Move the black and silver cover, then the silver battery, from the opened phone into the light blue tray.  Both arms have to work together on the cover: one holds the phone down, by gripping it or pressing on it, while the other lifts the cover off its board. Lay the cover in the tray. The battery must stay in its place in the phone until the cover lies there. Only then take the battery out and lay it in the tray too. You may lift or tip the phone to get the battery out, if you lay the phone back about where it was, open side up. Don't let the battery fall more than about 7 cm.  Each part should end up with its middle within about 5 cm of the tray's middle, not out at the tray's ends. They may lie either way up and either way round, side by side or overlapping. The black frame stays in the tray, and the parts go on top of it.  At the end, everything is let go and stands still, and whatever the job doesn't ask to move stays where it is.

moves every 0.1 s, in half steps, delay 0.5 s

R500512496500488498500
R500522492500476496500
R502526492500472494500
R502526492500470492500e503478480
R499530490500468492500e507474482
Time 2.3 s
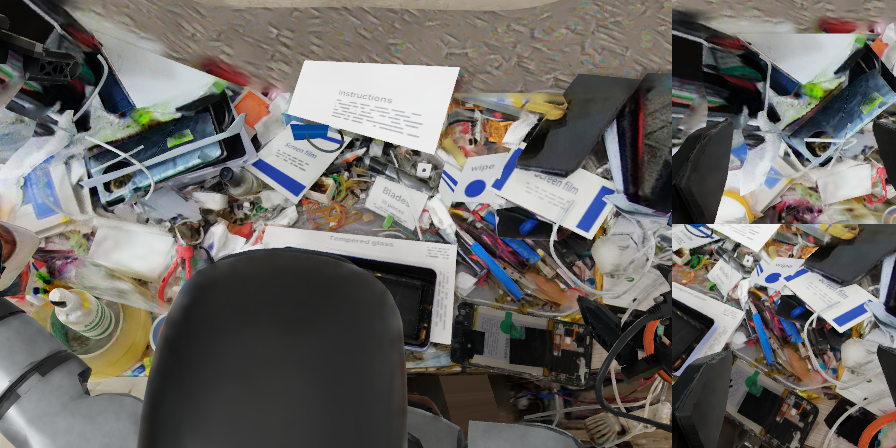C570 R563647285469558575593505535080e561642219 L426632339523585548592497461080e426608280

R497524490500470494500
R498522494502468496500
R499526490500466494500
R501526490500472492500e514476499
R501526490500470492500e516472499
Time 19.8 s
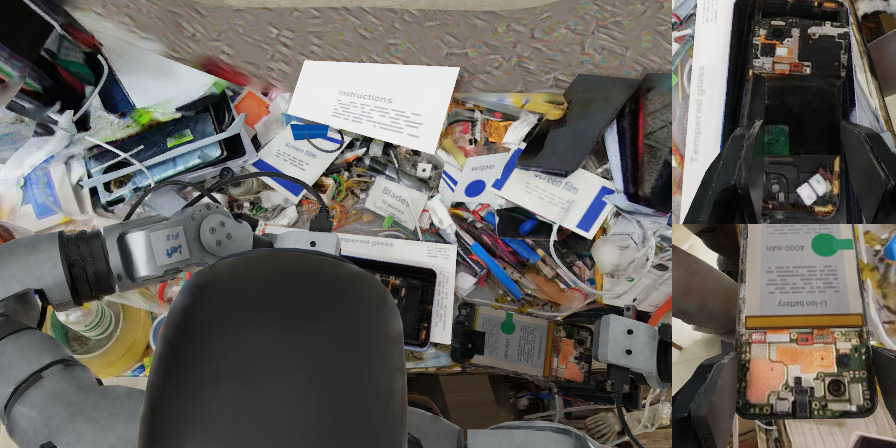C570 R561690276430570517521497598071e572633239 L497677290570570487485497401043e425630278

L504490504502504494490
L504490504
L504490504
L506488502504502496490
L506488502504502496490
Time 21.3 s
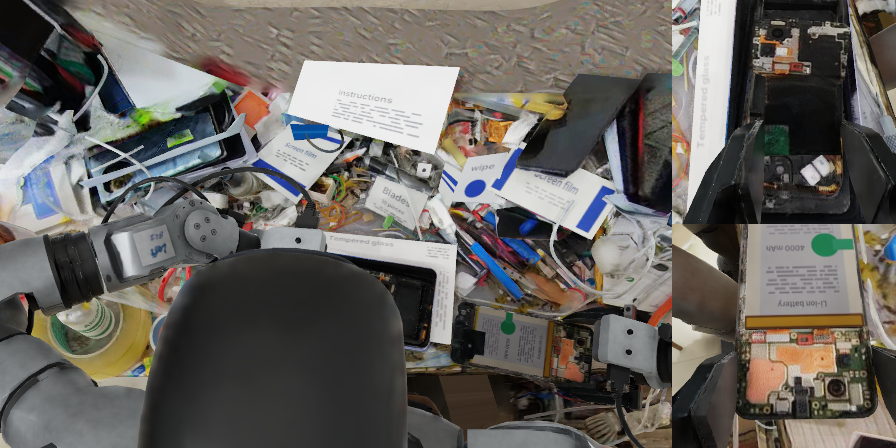C570 R561690276430570517521497598071e572633239 L494677291571569487483499401043e423630276

L500522496
L500520496
L500522498
L500520496
L500516496
L500510496
L500508496
L500506496
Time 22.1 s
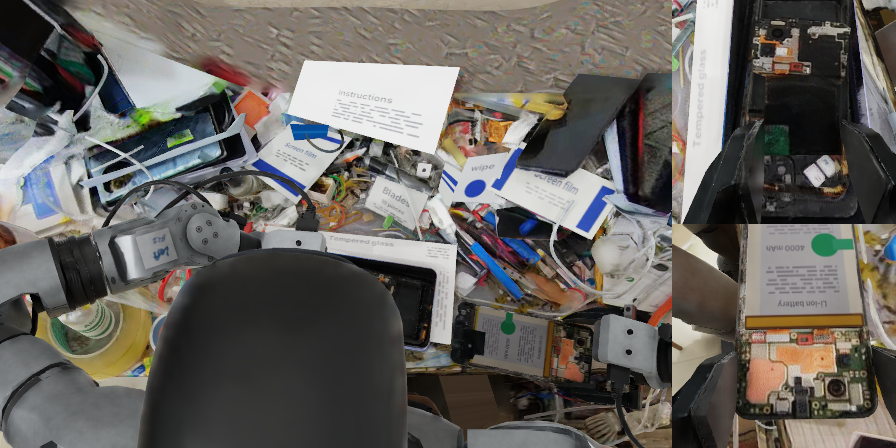C570 R561690276430570517521497598071e572633239 L494680292571569487483499401043e423631276

L502506494
L500506496
L500504498
hold
hold
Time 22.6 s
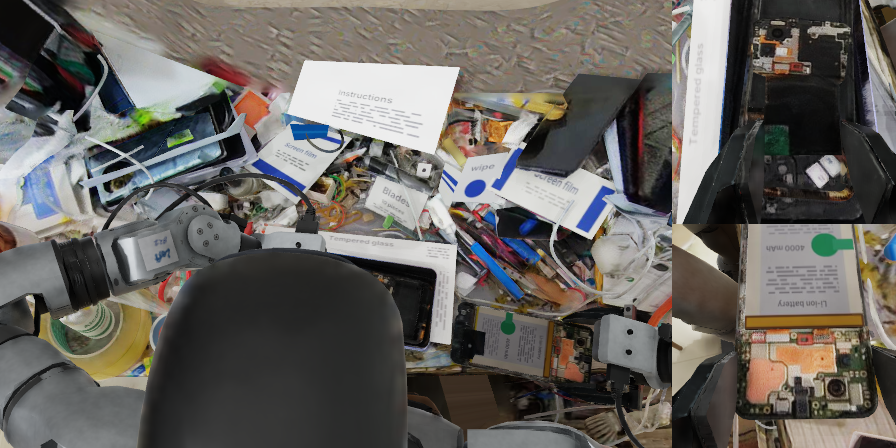C570 R561690276430570517521497598071e572633239 L494681292571569487483499401043e424632276

hold
L500500500500500500514
L500500500500500500511
L500500500500500500508
hold
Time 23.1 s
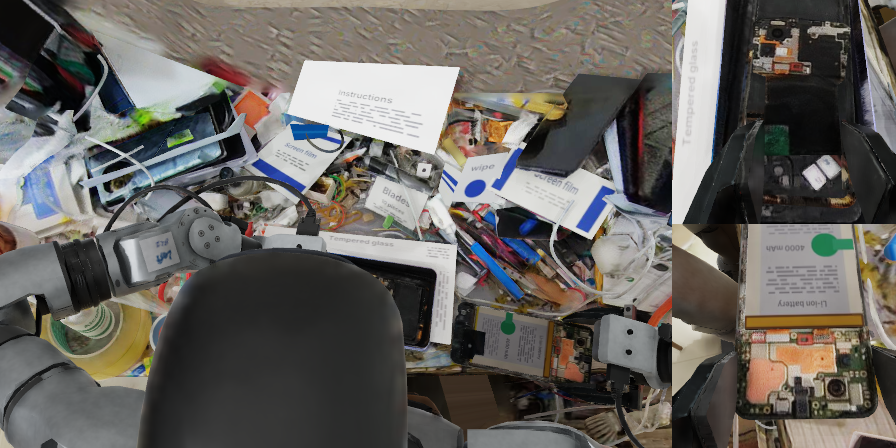C570 R561690276430570517521497598071e572633239 L494682291571569487483499401043e424632276

hold
hold
L500492500
L500484500
L482452505500498500500
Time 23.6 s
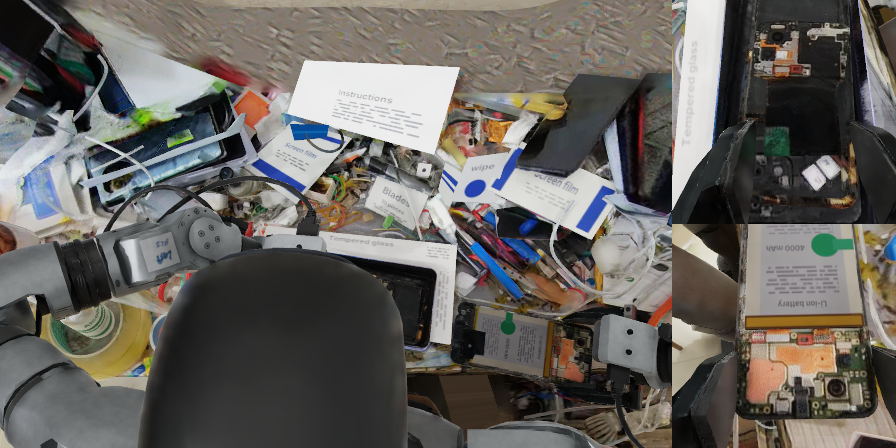C570 R561690276430570517521497598071e572633239 L494682291571569487483498401053e423631275

L465420512
L443416525500486498500
L436426534498478496500
L430434542500474496500
L431434546500474496500
L440420544502480496500
L452404537502488496500
L475430521
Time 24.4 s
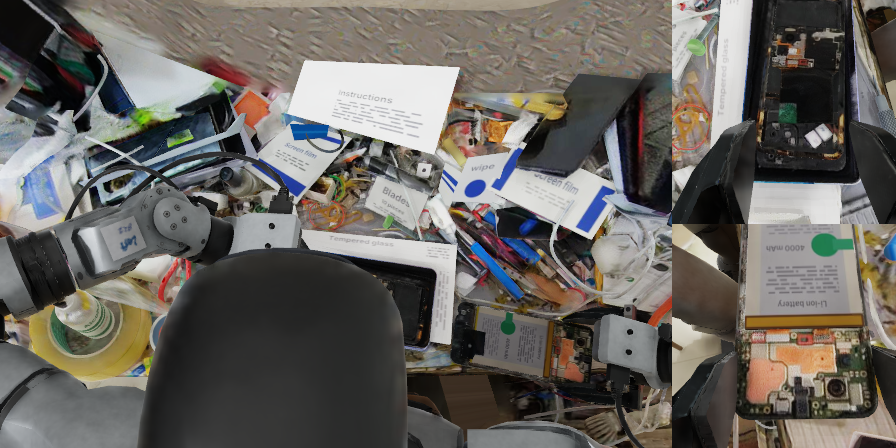C570 R561690276430570517521497598071e572633239 L486671295571570492489499401053e419624272

L487466511
L496490504
L496492504
L496492506
L496492506
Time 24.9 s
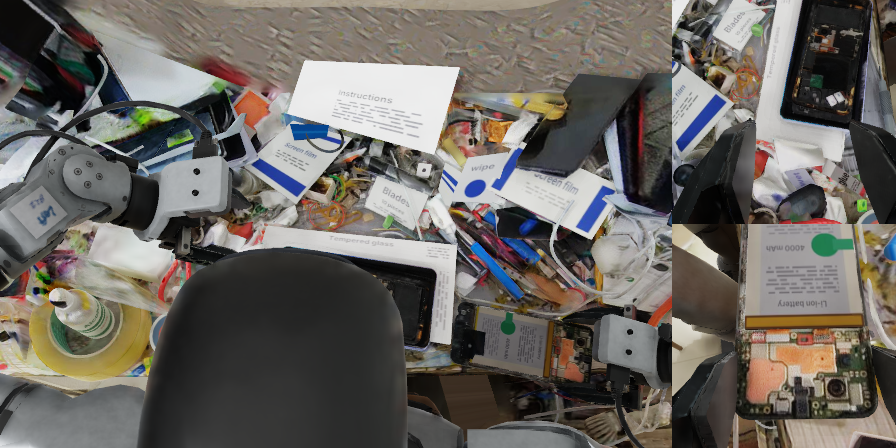C570 R561690276430570517521497598071e572633239 L474656302572569501503499400053e415614264

L496494504
L498496502
hold
hold
hold
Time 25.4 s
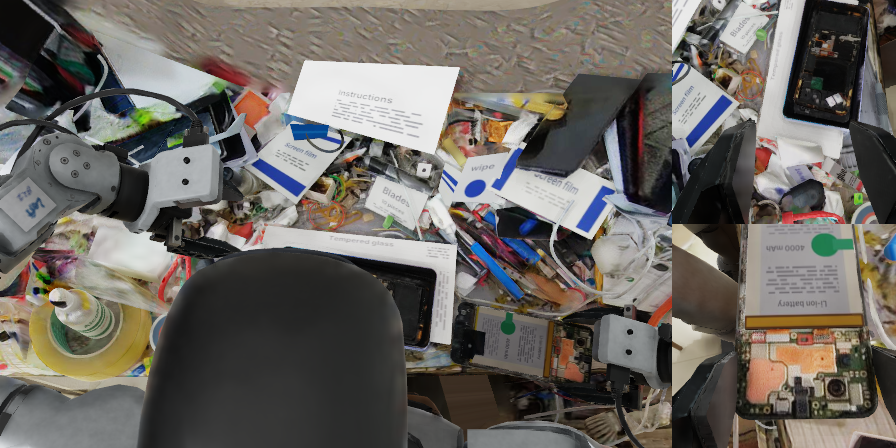C570 R561690276430570517521497598071e572633239 L473654303572569501503499400053e415613263

R506494498
R510490497
R510462497
R506432504
R498442508
R489468519508500504490
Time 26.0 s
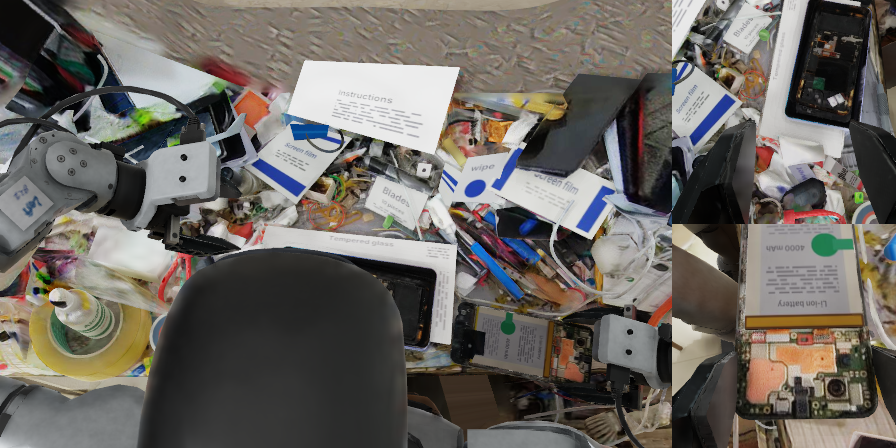C570 R561690276430570517521497598071e573632239 L473653303572569502504499400053e415613263

R493490518506502504490
R499494510
R501494510
R500494508
R500496506
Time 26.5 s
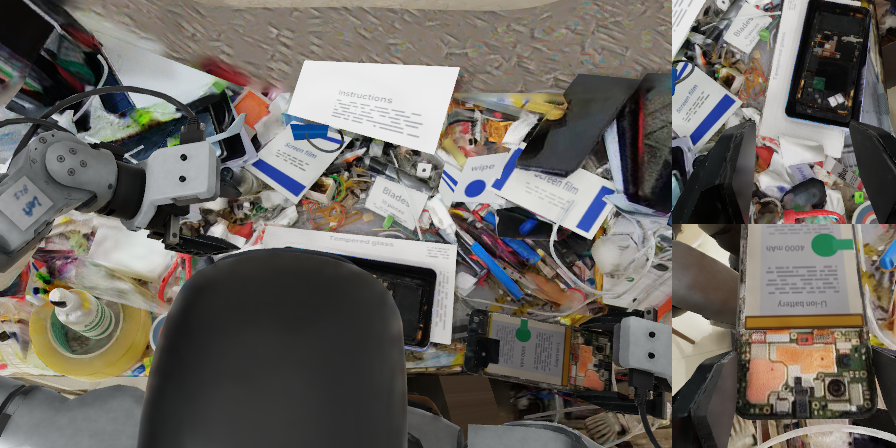C570 R563682273431571514520500598071e575625236 L473653303572569502504499400053e415613263

R500496504
hold
hold
hold
hold
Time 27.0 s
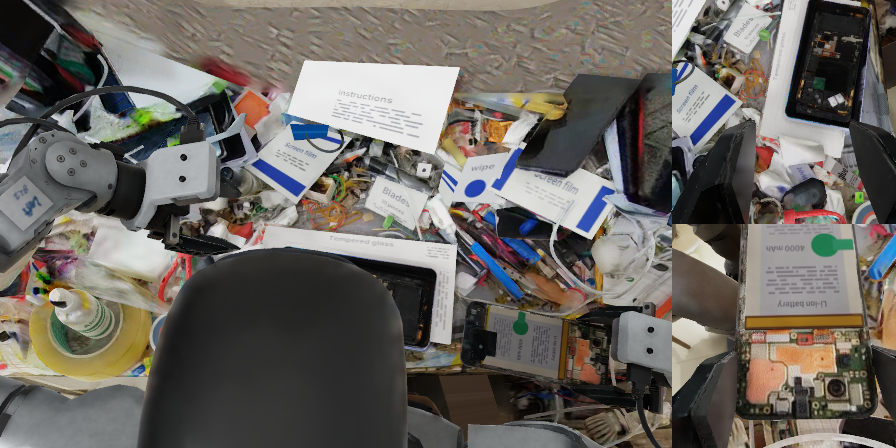C570 R563682274431570516521499598071e575625237 L473653303572569502504499400053e415613263

R490498507508500500490
R481492515514498497490
R475490519518496497490
R471488520518496497490
R475490518518498497490
R475490518518498495490
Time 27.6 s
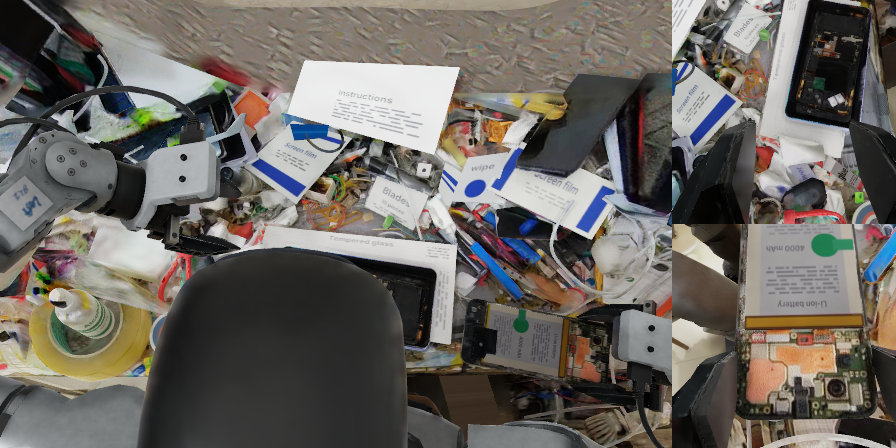C570 R563681275431570517521498598071e575624237 L473653303572569502504499400053e415613263

R473488522520498497490
R471488524520496497490
R471488524520496497490
R475490519518498495490
R475490518518498495490
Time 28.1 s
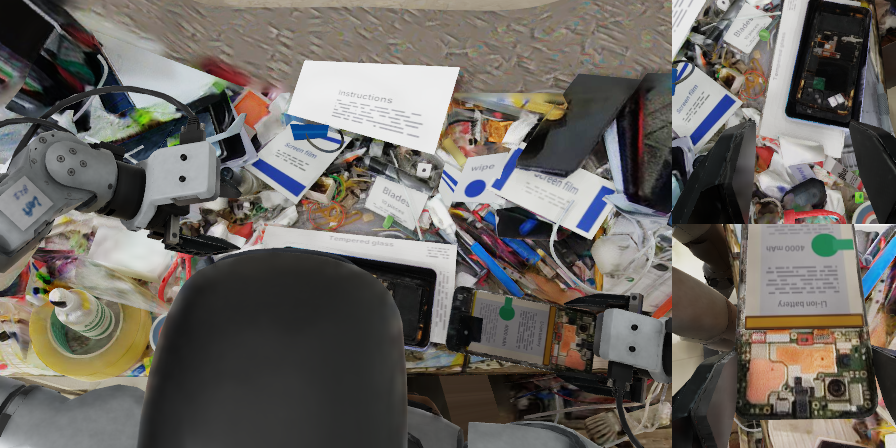C570 R558679278432569525521486597071e575620235 L473653303572569502504499400053e415613263

R473488520518498497490
R471486524520498497490
R471486522520498497490
R475488519518498497490
R473488520520496497490
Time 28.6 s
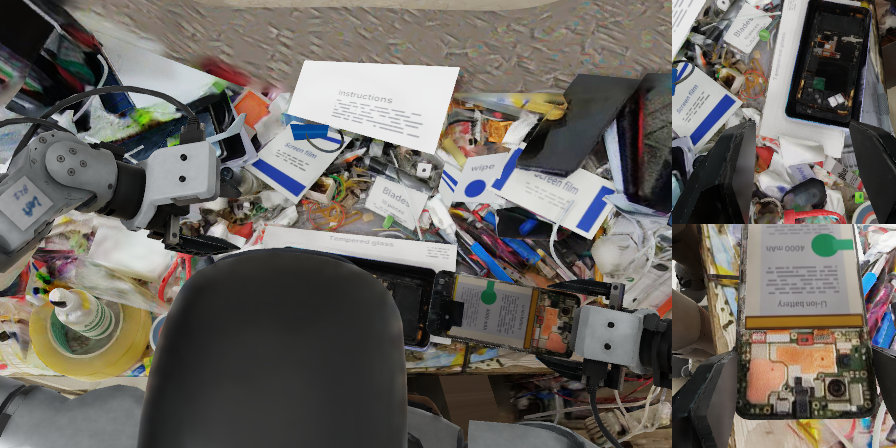C570 R553677283434568533519473594071e575617235 L473653303572569502504499400053e415613263

R473488520522498495490
R469490520524498495490
R469488520524498495490e497516482
R477490515518498497490e497516486
R479490513520498497490
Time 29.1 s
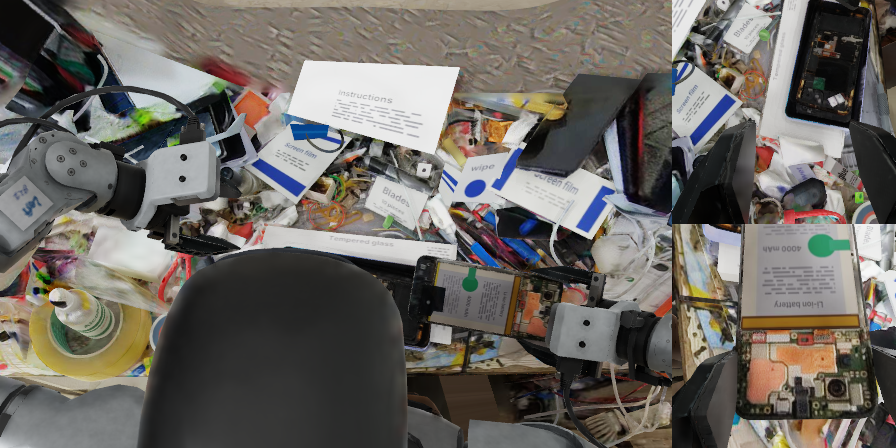C570 R548675287436565541518460590071e575616234 L473653303572569502504499400053e415613263

R475490516522498495490
R467488518526498494490
R473490514522498495490
R473492512524498495490
R471490514528498492490
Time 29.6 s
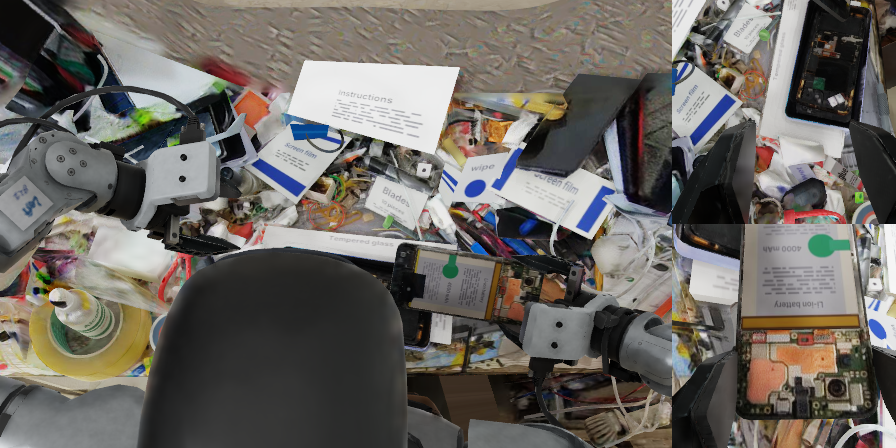C570 R543673291438561549515447584071e575617232 L473653303572569502504499400053e415613263

R465490514532496492490
R463490514534496492490
R463492510534496492490
R464494508530496492490
R464492508529496490490
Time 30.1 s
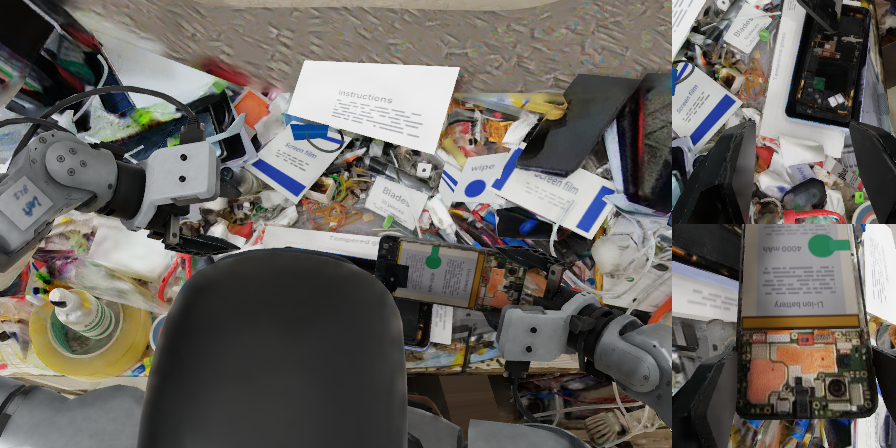C570 R538671294440556558511435575071e574620230 L473653303572569502504499400053e415613263

R464492508530496492490
R464490506530496492490
R472492504520496495490
R472492502520498495490
R472490504522498497490
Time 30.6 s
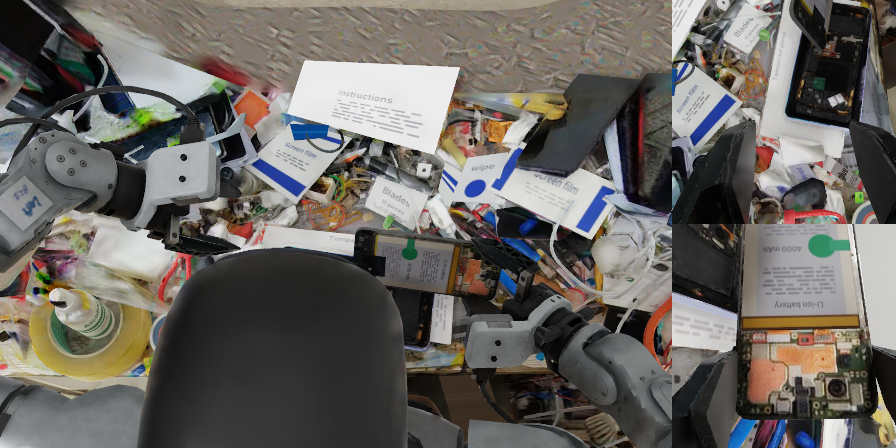C570 R532670297443546568505419559071e572626227 L473653303572569502504499400053e415613263

R470490504524498497490
R472490504524496497490
R476490501518496497490
R476490501518496499490
R478492501518496497490
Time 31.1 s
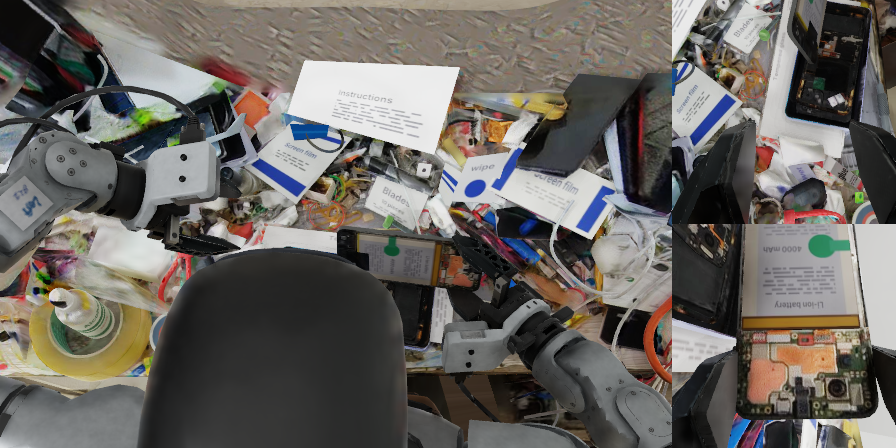C570 R528670298445538574499411546071e570631225 L473653303572569502504499400053e415613263

R476490501522496499490
R480492501520496497490
R480492499520498499490
R482492499514498499490
R482494497518496499490
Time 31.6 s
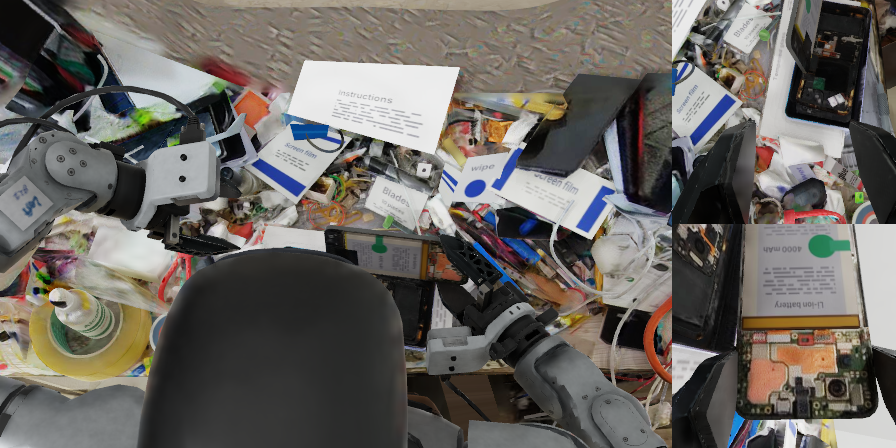C570 R524669299445531578495406534071e568635224 L473653303572569502504499400053e415613263

R482494497524496497490
R480494495530494496490
R482494495522496497490
R486494493524494499490
R485492491530494498490
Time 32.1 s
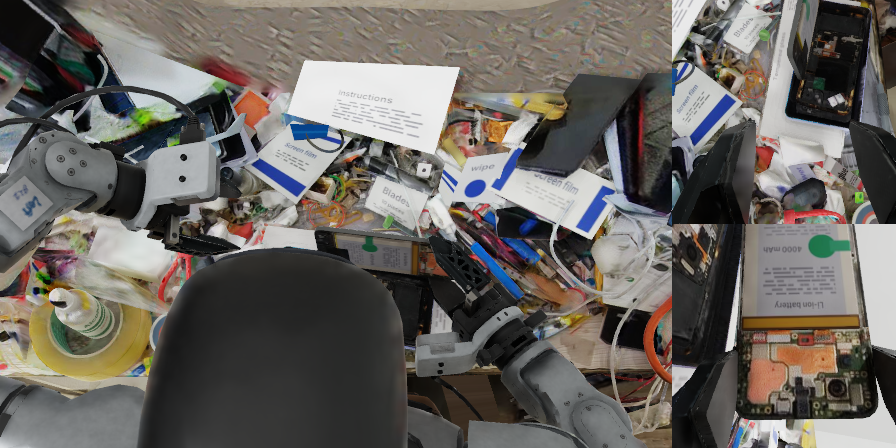C570 R522669300445524580492403523071e566638223 L473653303572569502504499400053e415613263

R488494493524494499490
R485494491524494499490
R485492489526494500490
R485490489530496500490
R485488489528494498490
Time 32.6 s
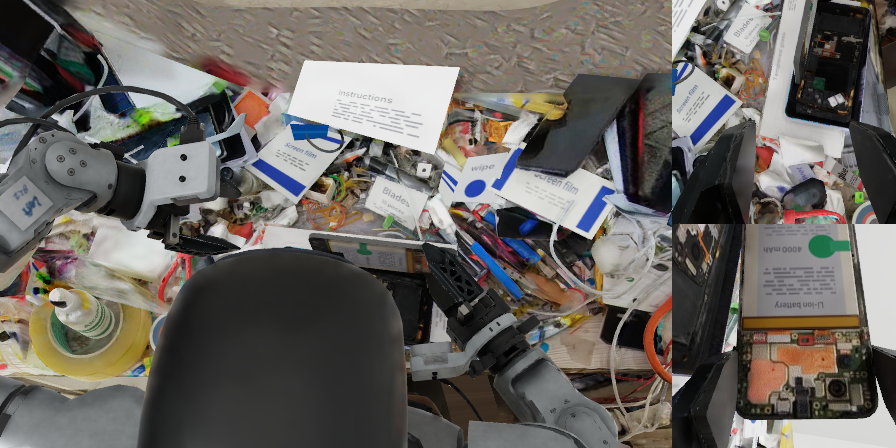C570 R521669299444513582487401507071e564641223 L473653303572569502504499400053e415613263

R485488491520496499490
R488490495510496501490
R488490495506498504490
R488494497
R488492497
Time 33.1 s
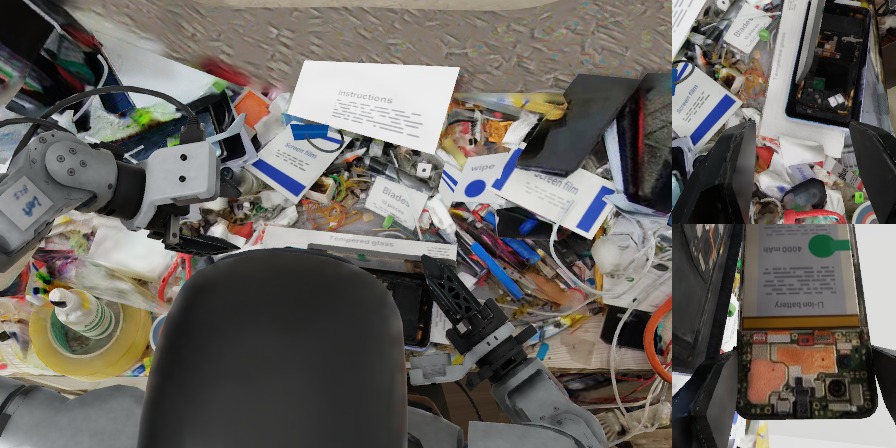C570 R521669298442501581485402490071e562643223 L473653303572569502504499400053e415613263

R488494497
R490494497
R492494498
R494496498
R498498500
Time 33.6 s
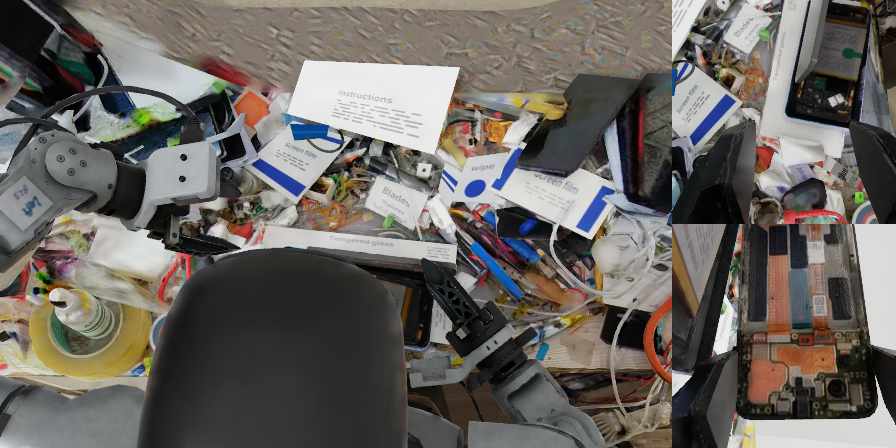C570 R520668297441497581484403484071e561644223 L473653303572569502504499400053e415613263

R500498500
hold
hold
hold
hold
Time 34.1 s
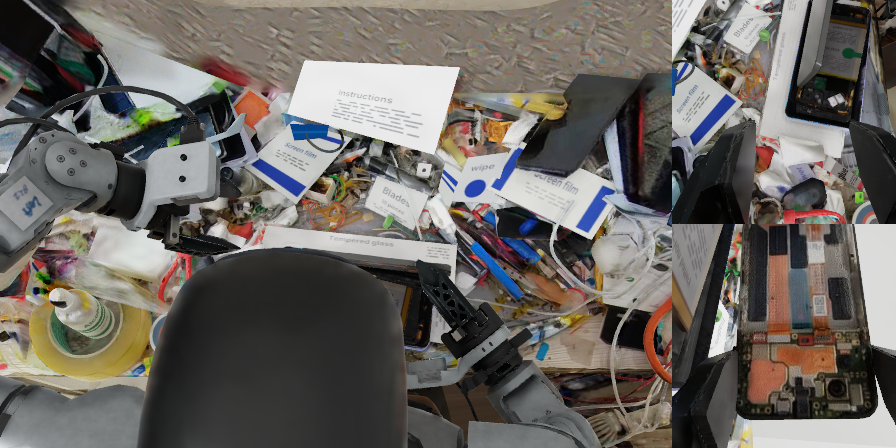C570 R519668297441495580485403483071e561644222 L473653303572569502504499400053e415613263

R506500504484502503490
R510498505468504506490
R515494509459504510490
R513492511459506512490
R517492509459506512490
R518494507459506510490
R524496503457504511490
R530496500459504512490
R534500496463504512490
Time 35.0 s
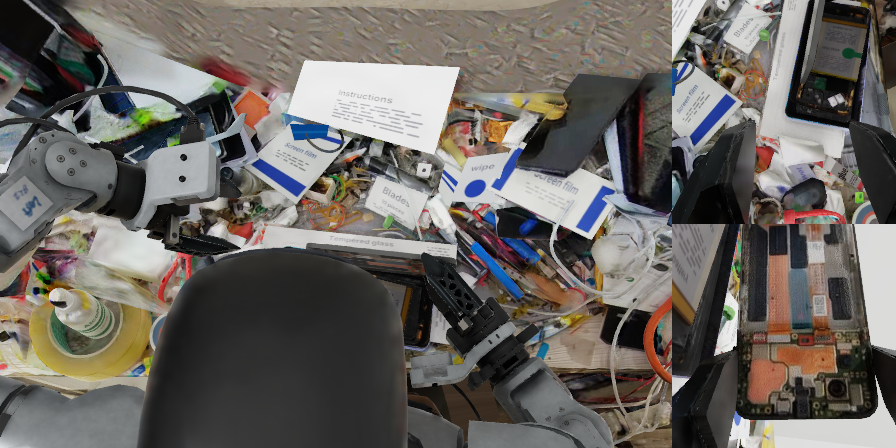C570 R521668297442508581487401501071e564641222 L473653303572569502504499400053e415613263

R534498494469504512490
R532500494473504512490
R536502494475504510490
R536502494474504508490
R538502494474504508490
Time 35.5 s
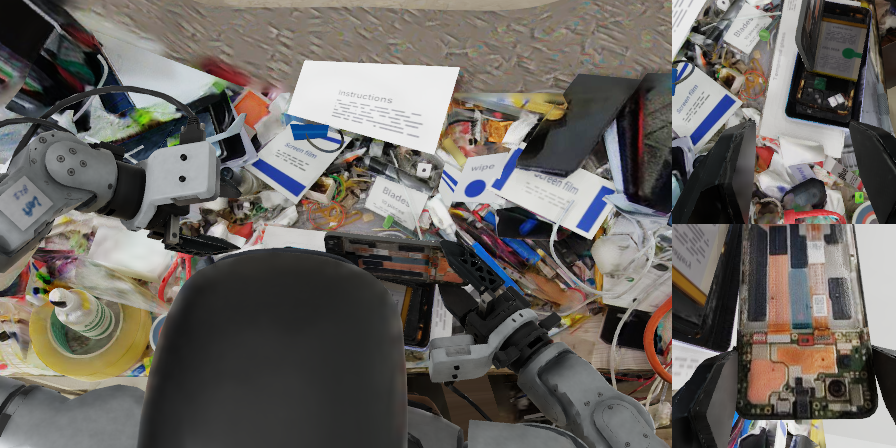C570 R526668297443530577495406533071e569633224 L473653303572569502504499400053e415613263

R530500498482504507490
R532500498482504507490
R534502494480502507490
R538504492476502505490
R530500496482504505490
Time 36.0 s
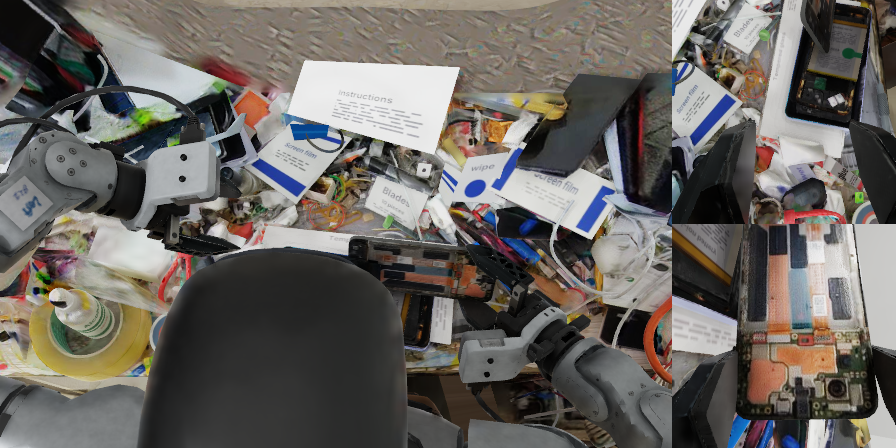C570 R532669295442542570502415553071e572625225 L473653303572569502504499400053e415613263

R532500496482504505490
R534500496480504507490
R540500494476504507490
R532498496482504507490
R532502494482504505490
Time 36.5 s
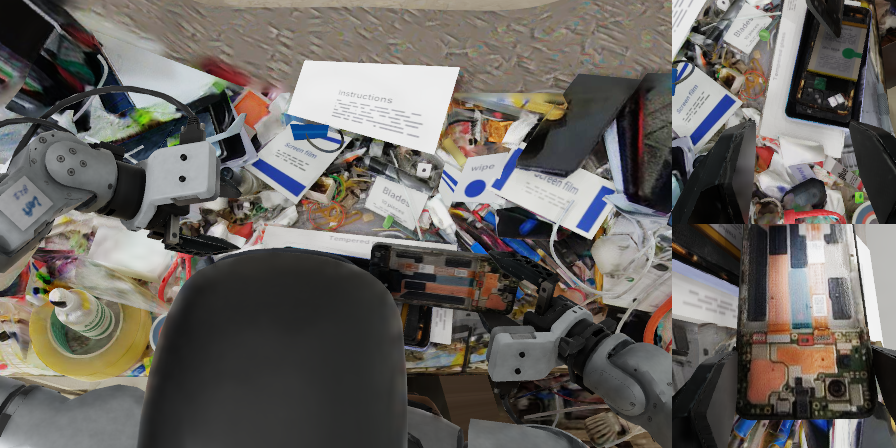C570 R537671292440550563506425566071e574619228 L473653303572569502504499400053e415613263

R534504494480504505490
R538506492476504505490
R532502494482504505490
R532504492482504505490
R533506490480502505490
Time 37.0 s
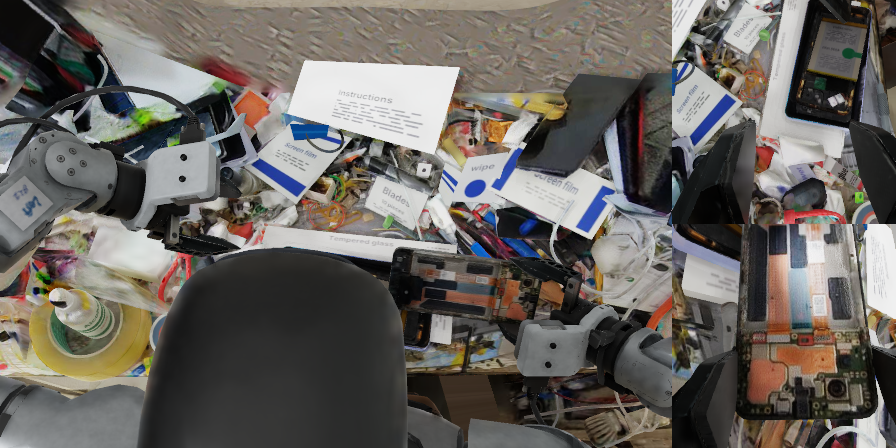C570 R543671290439556555511436576071e575615231 L473653303572569502504499400053e415613263

R537510488476502505490
R531508490480504503490
R531510488480504503490
R531512486480504503490
R535514486480504503490
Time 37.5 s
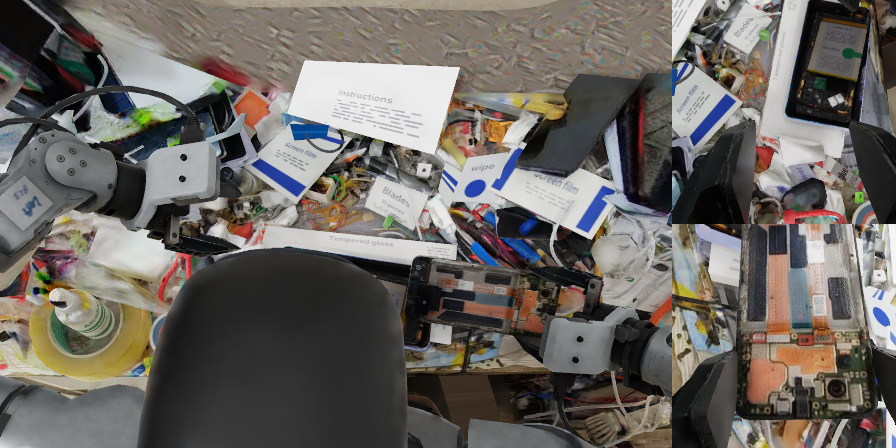C570 R548673287437562547514450585071e575614233 L473653303572569502504499400053e415613263

R531514484480504503490
R531512486480504501490
R533514484478504501490
R535516484478504501490
R533516484480506501490
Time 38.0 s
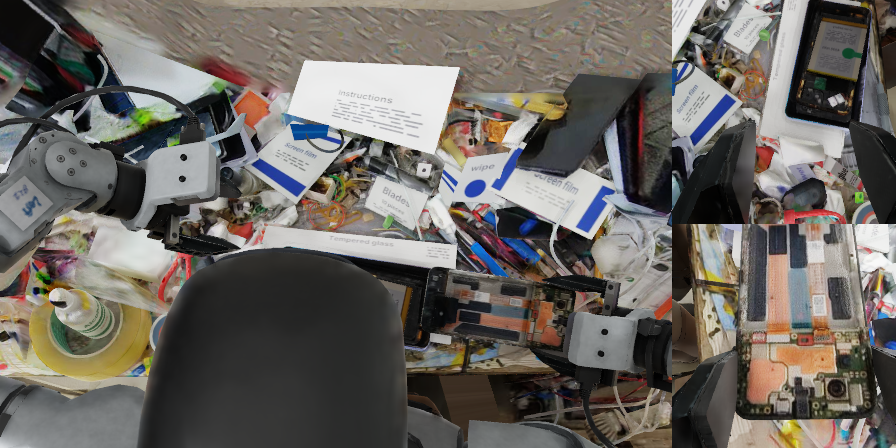C570 R552676283434565537516465592071e575616235 L473653303572569502504499400053e415613263

R533514484480506501490
R531512486482504501490
R531510490484504501490
R529510488484504499490
R529510488486504499490
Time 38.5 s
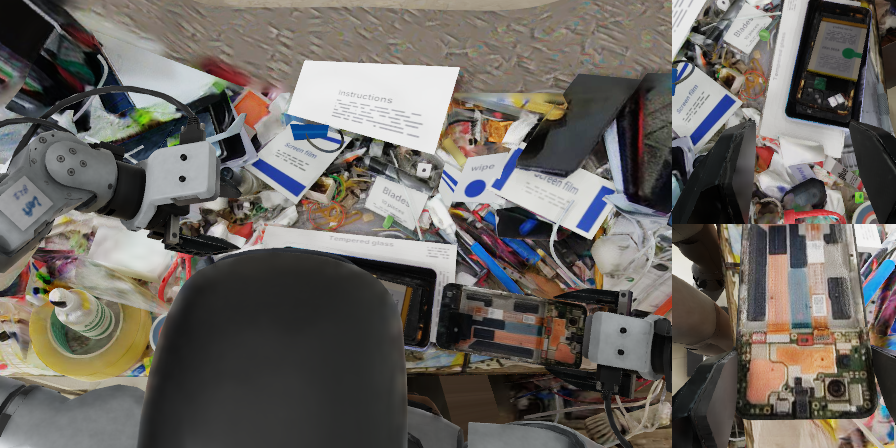C570 R556679279431568526518481596071e575620236 L473653303572569502504499400053e415613263

R525508490488504499490
R522508497494504496490
R518510499496504496490
R514512501
R514512501
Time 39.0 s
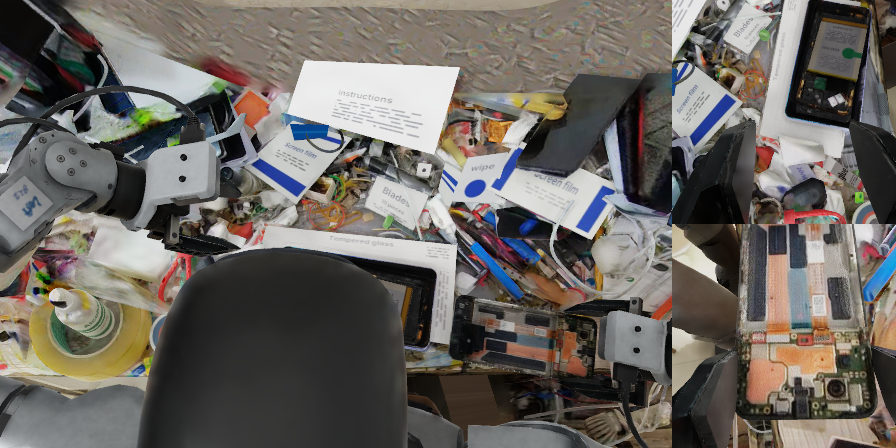C570 R560682276429568518519494598071e575624238 L473653303572569502504499400053e415613263

R514510499
R514508499
R514508499
R514508501
R512510501
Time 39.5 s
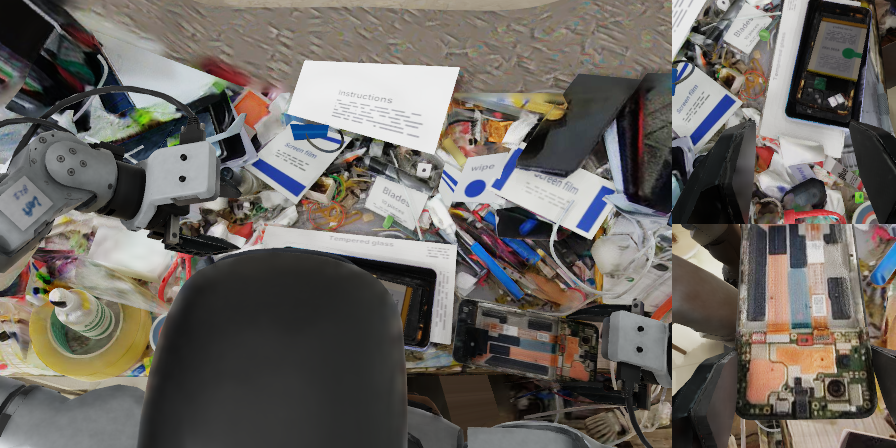C570 R561684275429568516520498598071e574627238 L473653303572569502504499400053e415613263

R512510499
R514508499
R514508499
R514508501
R514508499
